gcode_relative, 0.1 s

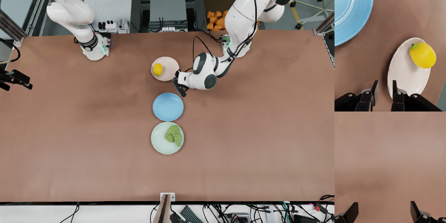R 536 -561 462, 1 0 -100, 3 -100 0, 88. L 279 80 74, -49 -42 -77, -58 -50 64, 26. Camera 849 40 1046, -33 -3 -94, 0 100 -3

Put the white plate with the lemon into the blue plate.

T2 G91 G1 X-2.2 Y0.2 Z-2.2 A0.0 B0.0 C0.0 S25.9
